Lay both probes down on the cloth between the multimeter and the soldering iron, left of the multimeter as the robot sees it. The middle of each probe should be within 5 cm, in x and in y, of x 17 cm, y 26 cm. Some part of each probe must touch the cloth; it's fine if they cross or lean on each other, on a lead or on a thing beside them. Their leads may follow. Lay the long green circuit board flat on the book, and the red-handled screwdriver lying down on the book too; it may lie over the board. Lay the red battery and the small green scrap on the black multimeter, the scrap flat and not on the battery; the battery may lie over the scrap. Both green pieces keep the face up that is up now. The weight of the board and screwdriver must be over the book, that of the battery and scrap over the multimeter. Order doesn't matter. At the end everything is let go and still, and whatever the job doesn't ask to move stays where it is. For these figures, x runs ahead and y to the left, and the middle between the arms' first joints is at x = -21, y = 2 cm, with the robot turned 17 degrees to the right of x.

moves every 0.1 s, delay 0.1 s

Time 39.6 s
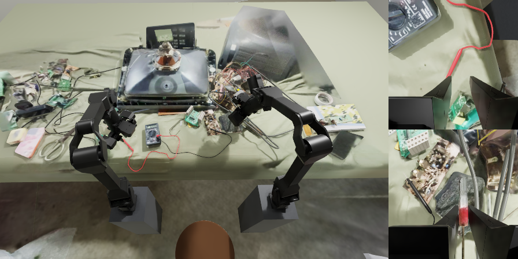C557 R553696394468589532575503566009 L420700361504600494463496407022

R578501551497545497492
R588501547499547498492
R595502539500549499492
R600503531501550499492
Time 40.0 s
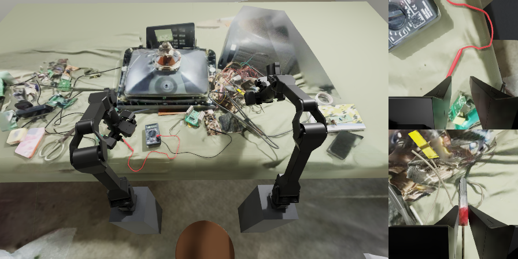C557 R585697414496591541600501509009 L420700361504600494463496407022

R604504521502550498492
R605505512504548498492
R602504502505546497492
R598505493506544497492
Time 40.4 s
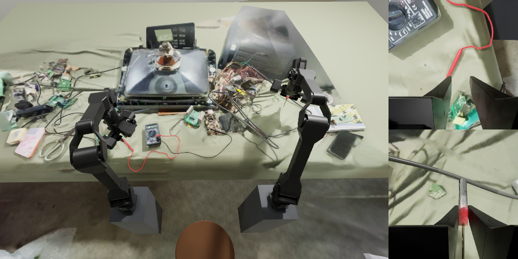C557 R626700422527589536583498444009 L420700361504600494463496407022

R592504486506541497492
R583504481507537497492
R572504478506533496492
R561505477505528496492
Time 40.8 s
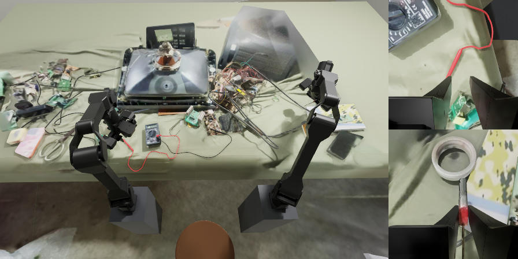C557 R665703415550584520536501407009 L420700361504600494463496407022

R548503480505522496492
R534502483504516497492
R519502490502510499492
R507501497500504500492
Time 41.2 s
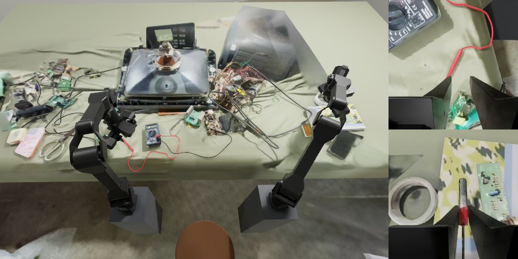C557 R679704409557581512514504401009 L420700361504600494463496407022

hold
hold
hold
hold
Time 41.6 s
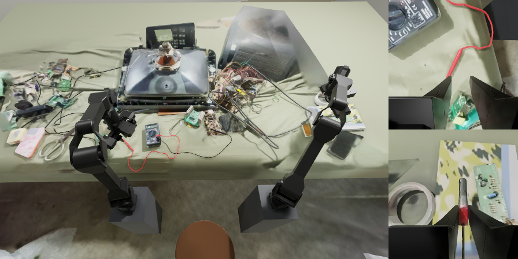C557 R680704409557581510511505401009 L420700361504600494463496407022

R500507500499500501492
R500512499498500501492
R501515499497500502492
R501511499
R500510500498500501492
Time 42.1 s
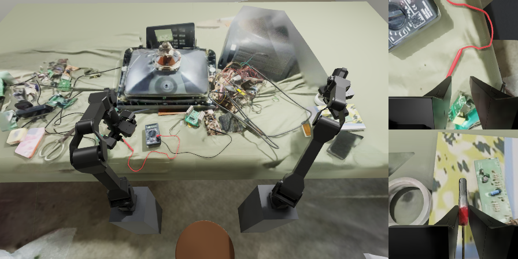C557 R680708408556583508511502401009 L420700361504600494463496407022

R499513501498499502492
R500513501
R501511500499500501492
R500508500
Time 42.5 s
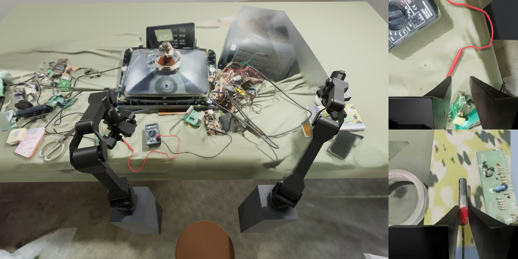C557 R680713408554584507512500401009 L420700361504600494463496407022

R500504500499500500516
R500501500500500500516
R501499500500500500514
R499501500
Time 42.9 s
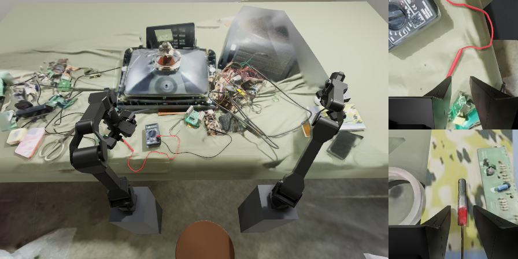C557 R680715408554584506512499401026 L420700361504600494463496407022

hold
hold
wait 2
R500494500501500499500
R500488501
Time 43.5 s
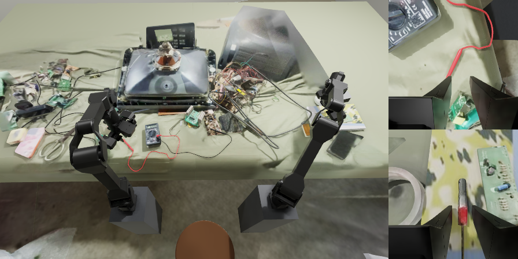C557 R680714408554584506512499401024 L420700361504600494463496407022

R500484500502500499500
R501484499
R499486498501500499526
R497486498501500499526
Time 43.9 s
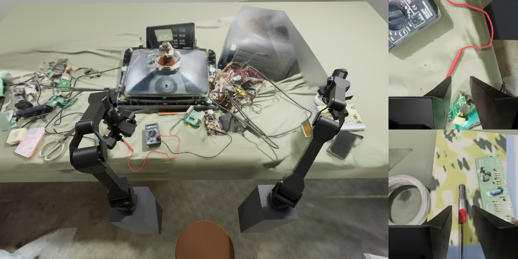C557 R680709408555583508512501401036 L420700361504600494463496407022

R497485497500500499514
R497486497
R498487496
R497485496
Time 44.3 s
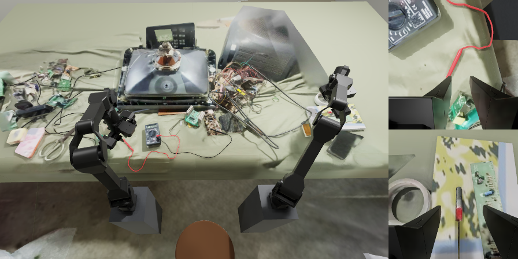C557 R679704407556583508512501401051 L420700361504600494463496407022

R497485496
R498488496
R499492499
R500498500
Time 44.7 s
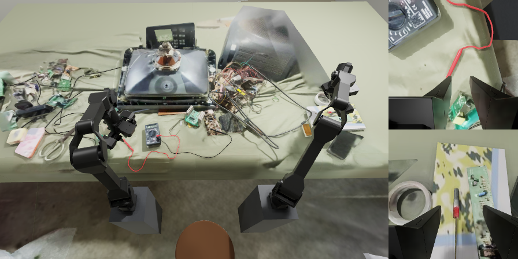C557 R679699406556583508512501401051 L420700361504600494463496407022

hold
hold
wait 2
L501500503
L508499511
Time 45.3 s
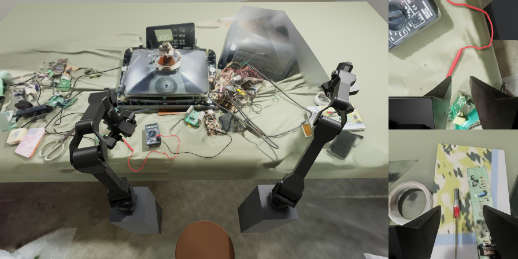C557 R678698406556583508512501401051 L420700362504600494463496407022

L517496523502499501500
L528495533504498501500
L539495540505498501500
L552496545505498500500
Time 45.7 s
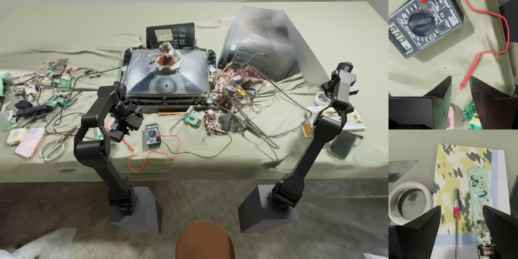C557 R679698406556583508512501401051 L431699374503600498464499407022

L565496545505497499500
L578497541506497498500
L588499535506497496500
L596502525505496495500
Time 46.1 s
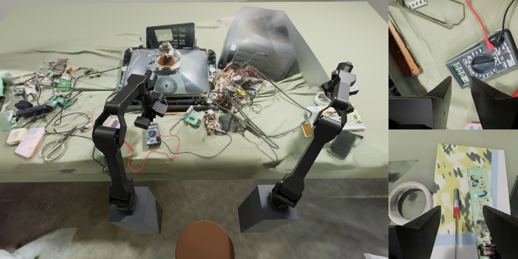C557 R679698406556583508512501401051 L456698388504600504468505406022

L601503514505496495500
L603505502504497494500
L598506491503498493500
L590507483502497493500
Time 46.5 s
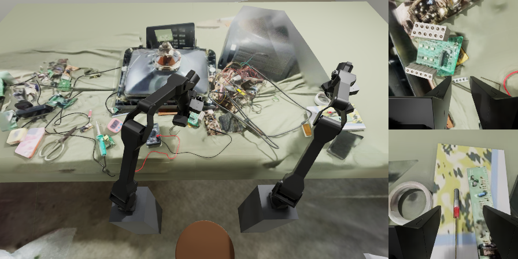C557 R679698406556583508512501401051 L496700393510599511472513405022

L579507477501498494500
L564507476500498495500
L547506480500499496500
L527503488500499497500
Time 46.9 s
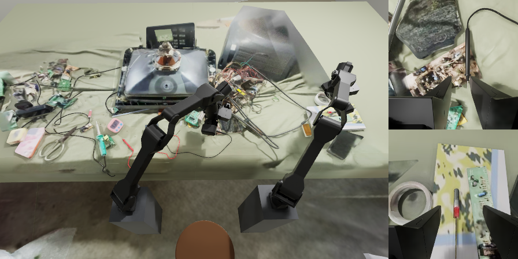C557 R679698406556583508512501401051 L525704384517598512476516404022

L510501495
hold
hold
hold
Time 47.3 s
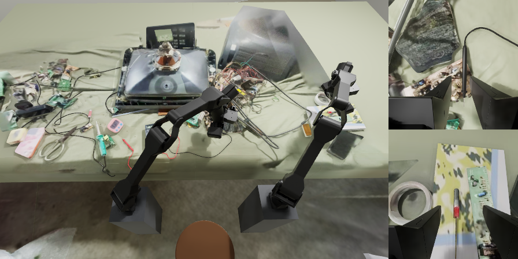C557 R679698406556583508512501401051 L530704382518597513477517404022

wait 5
L500506500
L501512500499499501500
L501516499498498501500
L501511499
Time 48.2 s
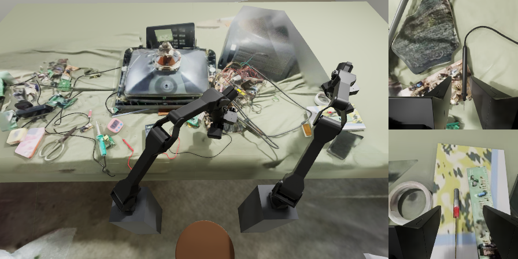C557 R678698406556583508512501401051 L530707382518598512477516404022

L500511499499499501500
L500513499499499501500
L500515499499498501500
L500511499
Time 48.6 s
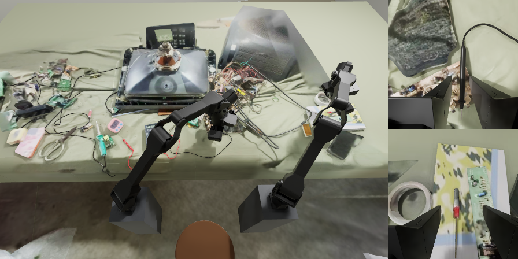C557 R678698406556583508512501401051 L530713382516598511479514403022

L500508500
L500509500
L500510500
L500508500
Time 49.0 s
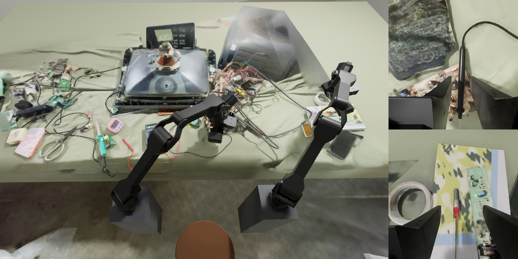C557 R678698406556583508512501401051 L530716381516598511480514403022

L500504500499500500478
L500501500499500500478
L501500499500500500492
hold
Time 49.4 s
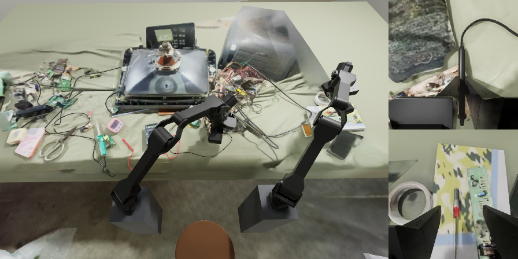C557 R678698406556583508512501401051 L530717382516598510480514403005

hold
hold
L499494500
L499489499
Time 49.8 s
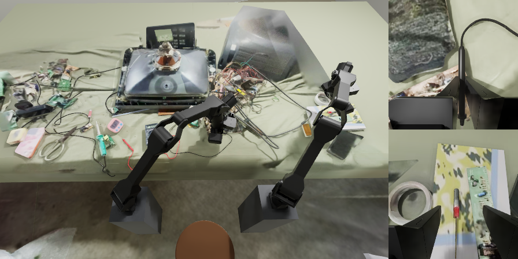C557 R678698406556583508512501401051 L530717381516598510480513403005

L500485500
L501484500500501500496
L500485500502506500496
L500485500504511500496
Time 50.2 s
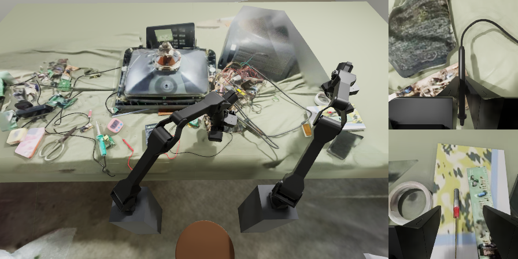C557 R678698406556583508512501401051 L530711381516598510478513403005

L500487500504512501496
L501486500504515501496
L500485500505517501496
L500484500506519501496
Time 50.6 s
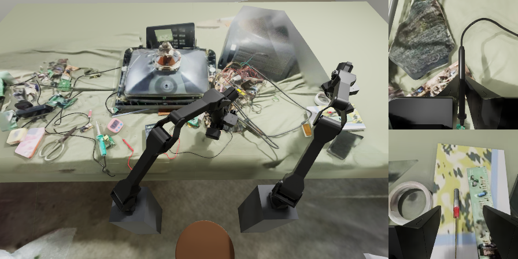C557 R678698406556583508512501401051 L530707381517598512462518409005

L500484500506519501496
L501484500506519501496
L500484500506519501496
L500490500504512500496
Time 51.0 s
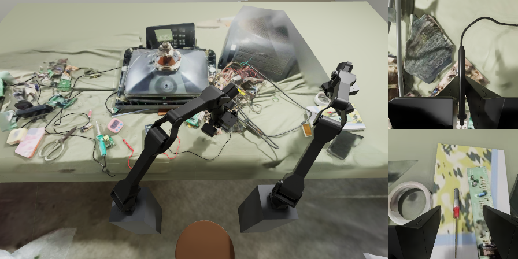C557 R678698406556583508512501401051 L530701381519597514439523424005

L500496501502504500496
hold
hold
hold
